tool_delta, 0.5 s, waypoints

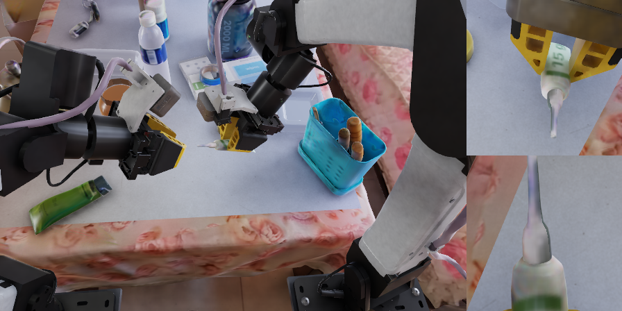R 20 454 346, -50 83 -25, -44 1 90, 15. L -70 407 305, 72 57 40, 58 -17 -80, 29. Camera 608, 5 82 57, 100 -6 0

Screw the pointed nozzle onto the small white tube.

R423444570499443506485 L511501486498505504501
